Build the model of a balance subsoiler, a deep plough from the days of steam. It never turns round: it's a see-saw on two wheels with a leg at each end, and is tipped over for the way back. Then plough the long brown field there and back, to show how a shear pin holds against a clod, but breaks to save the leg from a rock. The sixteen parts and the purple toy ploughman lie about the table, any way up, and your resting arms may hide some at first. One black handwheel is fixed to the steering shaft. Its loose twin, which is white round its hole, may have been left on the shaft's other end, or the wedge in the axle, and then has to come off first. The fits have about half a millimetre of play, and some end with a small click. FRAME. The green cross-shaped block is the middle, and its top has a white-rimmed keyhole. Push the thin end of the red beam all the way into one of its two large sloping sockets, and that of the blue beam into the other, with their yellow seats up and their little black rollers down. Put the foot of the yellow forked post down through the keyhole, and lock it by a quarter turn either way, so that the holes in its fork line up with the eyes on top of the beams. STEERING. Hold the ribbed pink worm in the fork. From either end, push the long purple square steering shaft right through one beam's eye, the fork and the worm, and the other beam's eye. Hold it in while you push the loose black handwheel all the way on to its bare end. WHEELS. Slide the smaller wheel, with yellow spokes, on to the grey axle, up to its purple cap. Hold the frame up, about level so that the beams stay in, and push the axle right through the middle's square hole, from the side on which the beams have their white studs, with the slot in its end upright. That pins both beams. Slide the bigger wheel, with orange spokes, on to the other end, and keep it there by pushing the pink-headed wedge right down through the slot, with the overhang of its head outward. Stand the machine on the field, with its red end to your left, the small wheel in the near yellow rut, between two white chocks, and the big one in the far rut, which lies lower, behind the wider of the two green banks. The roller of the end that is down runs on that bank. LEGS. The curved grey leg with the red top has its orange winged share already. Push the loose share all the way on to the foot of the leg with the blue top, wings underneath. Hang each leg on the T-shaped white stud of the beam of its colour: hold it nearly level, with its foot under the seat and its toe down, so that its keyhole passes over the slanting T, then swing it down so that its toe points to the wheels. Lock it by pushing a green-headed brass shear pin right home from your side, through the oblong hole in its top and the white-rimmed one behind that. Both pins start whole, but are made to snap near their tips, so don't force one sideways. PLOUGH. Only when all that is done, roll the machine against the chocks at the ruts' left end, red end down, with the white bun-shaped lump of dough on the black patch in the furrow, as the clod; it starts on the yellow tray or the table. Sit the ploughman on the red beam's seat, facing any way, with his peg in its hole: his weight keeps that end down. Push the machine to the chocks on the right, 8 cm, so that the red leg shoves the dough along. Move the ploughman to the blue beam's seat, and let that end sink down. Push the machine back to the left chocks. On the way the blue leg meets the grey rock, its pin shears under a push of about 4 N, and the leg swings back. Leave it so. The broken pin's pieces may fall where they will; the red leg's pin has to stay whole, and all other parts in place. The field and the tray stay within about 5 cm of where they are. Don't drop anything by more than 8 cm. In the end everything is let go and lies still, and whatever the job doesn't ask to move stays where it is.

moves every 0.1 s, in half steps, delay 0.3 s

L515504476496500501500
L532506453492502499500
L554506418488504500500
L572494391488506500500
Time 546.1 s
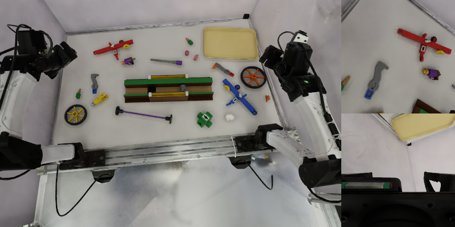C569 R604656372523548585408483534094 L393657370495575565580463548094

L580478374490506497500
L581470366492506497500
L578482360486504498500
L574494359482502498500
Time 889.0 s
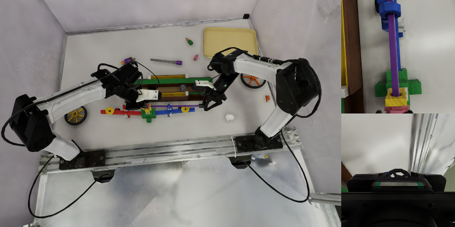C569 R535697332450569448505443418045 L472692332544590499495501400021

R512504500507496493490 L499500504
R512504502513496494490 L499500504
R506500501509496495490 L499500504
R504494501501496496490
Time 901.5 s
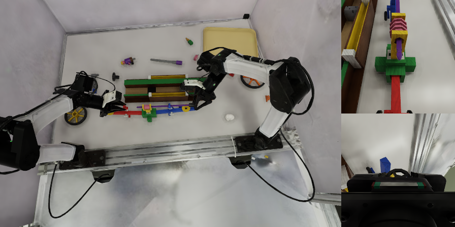C569 R524696332452571449508445417045 L448693331583555502502500400020

R457504510
R459504510
R463504509
R469506508500500500490
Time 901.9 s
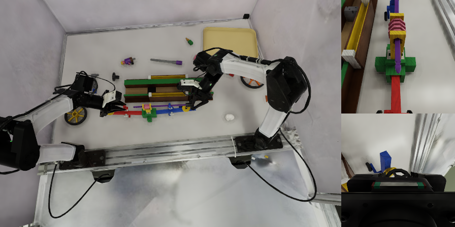C569 R520696333451571449508446416045 L448693331583555502502500400020

R473508508499500496490
R479508507 L496502503
R485510506497502496490 L494506503498498502490
R491510507 L494506501
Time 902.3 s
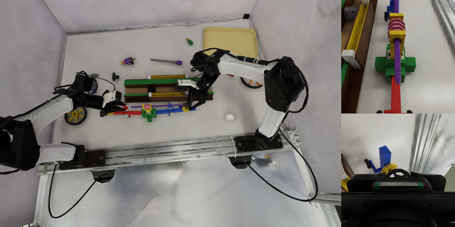C569 R517695333451571449508446417045 L448693331583555502502500400020

R491510507 L496506499
R491510507 L496506499
R491510507 L496506501
R491510507 L496506501
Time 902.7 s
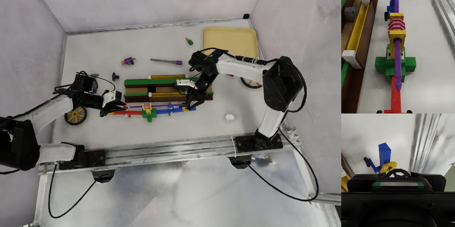C569 R516695333451571449508445417045 L448693331583555502502500400020

R493510505 L496506501
R495508505 L496506501
R499506504 L496504501
R499506504
R500504502
R500504502
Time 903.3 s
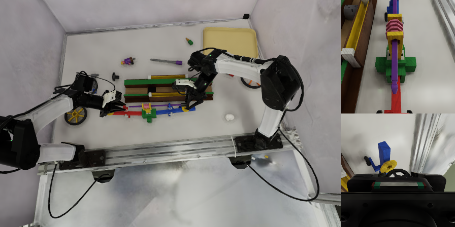C569 R515696333451570448507444418045 L448694330583555502503499400020

R500504502
R500504502
R500504502
R502504502
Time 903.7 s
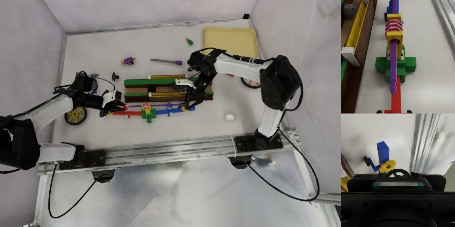C569 R515696333451570448507444418045 L447694331583556502503499400020

R502504502
R502502502
hold
hold
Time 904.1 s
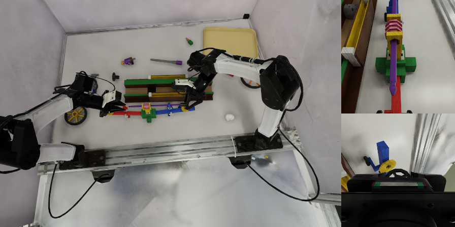C569 R515696333452571448507444417045 L447694331583556502503499400020

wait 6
R495492505502492502490
R487484508504484503490
R491488507502488500490
R498496502498496498490
R503498496
R505498495
